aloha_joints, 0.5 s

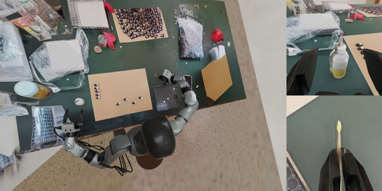R joints -79 -69 101 38 71 -5 50, 340 -240 22, 35 48 -80, 81 -58 0, 4. L joints 22 30 57 -15 -43 17 -55, 191 341 120, 97 -20 -14, -20 -98 2, 61. Camera 176 168 847, 5 -29 -95, -17 -95 28
[0.389, 0.518, 1.001, -0.254, -0.742, 0.291, -0.964, 0.75, -1.378, -1.202, 1.762, 0.665, 1.247, -0.094, 0.875, 0.05]

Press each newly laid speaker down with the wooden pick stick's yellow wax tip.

[0.389, 0.518, 1.001, -0.254, -0.742, 0.291, -0.964, 0.75, -1.327, -1.157, 1.742, 0.739, 1.281, -0.133, 0.871, 0.00]
